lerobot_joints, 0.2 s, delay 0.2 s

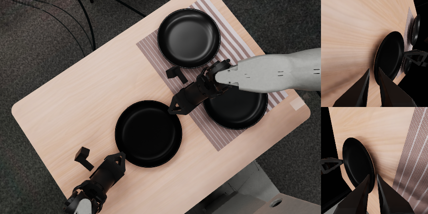R joints -34 -49 71 103 -119 -32 -25, 447 -44 36, 10 65 -76, 8 -76 -64, 19. L joints 8 62 -47 -109 116 29 -20, 421 175 37, 25 -62 -75, 8 -76 65, 21. Camera 366 79 917, 12 -11 -99, -59 -80 1
{"right_j1.pos": -34.0, "right_j2.pos": -49.2, "right_j3.pos": 71.1, "right_j4.pos": 103.1, "right_j5.pos": -119.4, "right_j6.pos": -32.4, "right_j7.pos": -25.2, "right_grip.pos": 21, "left_j1.pos": 8.4, "left_j2.pos": 61.9, "left_j3.pos": -46.7, "left_j4.pos": -109.4, "left_j5.pos": 116.3, "left_j6.pos": 29.3, "left_j7.pos": -19.9, "left_grip.pos": 24}

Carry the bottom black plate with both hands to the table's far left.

{"right_j1.pos": -33.7, "right_j2.pos": -48.2, "right_j3.pos": 71.5, "right_j4.pos": 102.3, "right_j5.pos": -118.8, "right_j6.pos": -32.0, "right_j7.pos": -25.0, "right_grip.pos": 0, "left_j1.pos": 8.5, "left_j2.pos": 60.2, "left_j3.pos": -47.5, "left_j4.pos": -108.7, "left_j5.pos": 115.1, "left_j6.pos": 28.9, "left_j7.pos": -20.4, "left_grip.pos": 0}
